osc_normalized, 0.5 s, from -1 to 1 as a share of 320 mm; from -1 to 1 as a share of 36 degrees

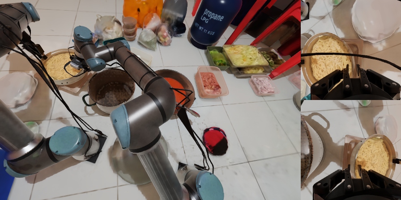R 411 527 120, -1 39 -92, 0 92 39, 30. L 410 807 119, -2 -29 -96, -1 96 -29, 30. Camera 2 14 773, 47 3 -88, 29 -95 12

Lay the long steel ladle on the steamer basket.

[0.000, -0.009, 0.018, 0.000, 0.000, 0.000, 0.32, 0.001, 0.003, 0.009, 0.000, 0.000, 0.000, 0.32]
